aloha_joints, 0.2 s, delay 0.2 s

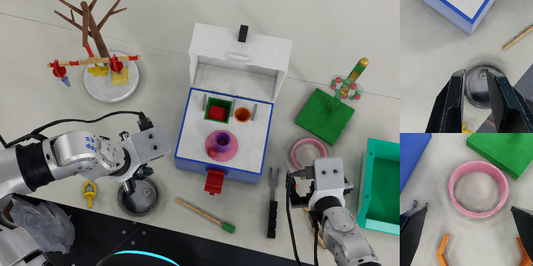R joints -42 -87 62 -8 87 5 -6, 319 -230 48, 73 22 -65, 29 -96 0, 79. L joints -99 69 -75 -18 -104 67 10, 260 80 115, 22 -33 -92, -83 -55 0, 20. Camera 74 -52 946, 30 6 -95, 18 -98 0
[-1.722, 1.202, -1.305, -0.321, -1.817, 1.170, 0.176, 0.25, -0.727, -1.510, 1.076, -0.148, 1.512, 0.094, -0.112, 0.97]

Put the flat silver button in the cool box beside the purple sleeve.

[-1.564, 1.337, -1.322, -0.525, -1.818, 1.016, 0.306, 0.25, -0.781, -1.480, 1.067, -0.059, 1.511, 0.163, -0.054, 0.98]
